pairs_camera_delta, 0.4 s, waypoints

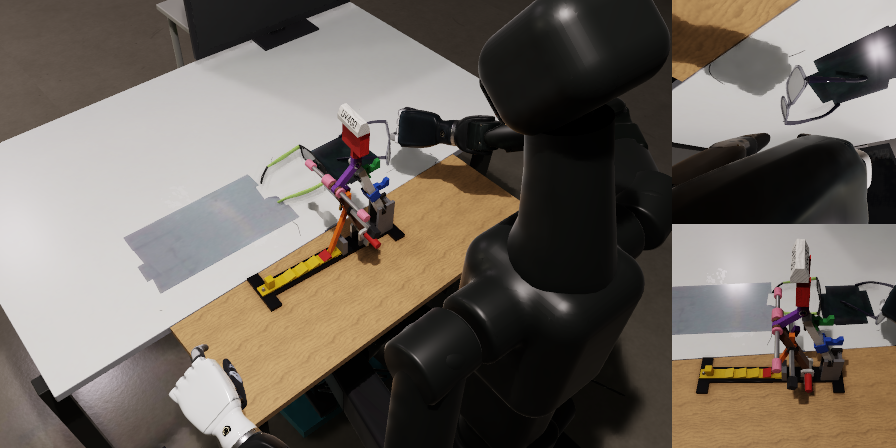R 158 -209 1473, -17 1 98, -98 5 -17, 26, tips -31 85 170, -32 134 177, -33 99 117, -52 101 114, -69 103 109. L -192 209 1017, -13 -31 94, -73 -61 -30, 31, tips -7 85 173, -7 137 185, 6 98 122, 25 101 123, 44 103 122. Camera 1054, 0 -68 -74

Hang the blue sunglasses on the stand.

R: position x=-26 y=+16 z=+92 rotation rx=-11.1 ry=+2.5 rz=+8.3 grip=-1 thumb thumb_x=+0 thumb_y=+1 thumb_z=+0 index index_x=+0 index_y=-1 index_z=+0 middle middle_x=+0 middle_y=+0 middle_z=+0 | L: position x=+0 y=+0 z=+0 rotation rx=+0.0 ry=+0.1 rz=+0.0 grip=+2 thumb thumb_x=+0 thumb_y=+0 thumb_z=+0 index index_x=+0 index_y=+0 index_z=+0
